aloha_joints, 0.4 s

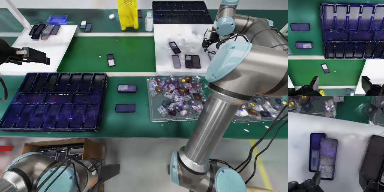R joints 72 -49 64 -109 -99 -28, 765 -460 139, 2 -17 -99, -16 97 -17, 80. L joints 73 -126 111 -103 -81 -15, 374 370 436, 49 1 -87, -1 100 0, 88. Camera 77 2 762, 46 0 -89, 0 -100 0
[1.270, -2.202, 1.933, -1.793, -1.419, -0.269, 1.00, 1.256, -0.860, 1.122, -1.909, -1.728, -0.483, 0.91]

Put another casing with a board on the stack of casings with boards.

[1.270, -2.202, 1.933, -1.793, -1.419, -0.269, 1.00, 1.218, -0.797, 1.052, -1.913, -1.733, -0.434, 0.91]
